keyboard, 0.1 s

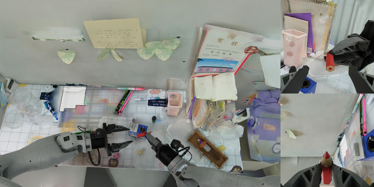R 16 1058 277, -68 11 73, 11 99 -5, 15. L -58 1044 270, 96 18 21, 25 -20 -95, 62. Camera 1227, -1 91 41, 100 1 0

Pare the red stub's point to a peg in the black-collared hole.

R> a1 r1 s1 k2 j2 x15 L> d2
